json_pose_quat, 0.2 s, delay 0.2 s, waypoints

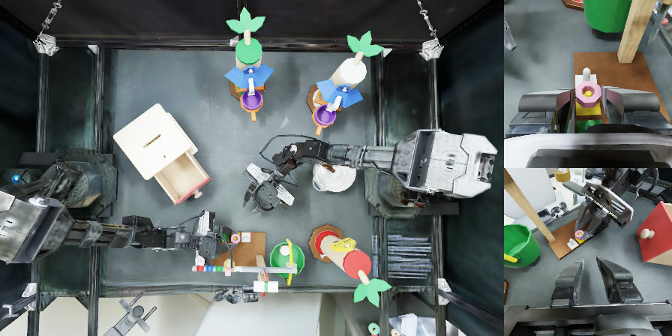R -66 -24 62, -67 55 -50, 64 77 -1, 24. L -156 23 36, -11 -85 -51, -99 10 4, 25. Camera 2 -3 852, 6 -3 -100, 0 -100 3
{"right": {"position": [-0.066, -0.024, 0.062], "rotation": [0.471, -0.299, -0.813, -0.167], "gripper": 0.024}, "left": {"position": [-0.156, 0.023, 0.036], "rotation": [0.380, 0.590, -0.638, 0.318], "gripper": 0.025}}

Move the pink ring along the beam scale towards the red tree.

{"right": {"position": [-0.067, -0.024, 0.061], "rotation": [0.473, -0.303, -0.810, -0.169]}, "left": {"position": [-0.157, 0.024, 0.023], "rotation": [0.379, 0.593, -0.637, 0.314], "gripper": 0.012}}
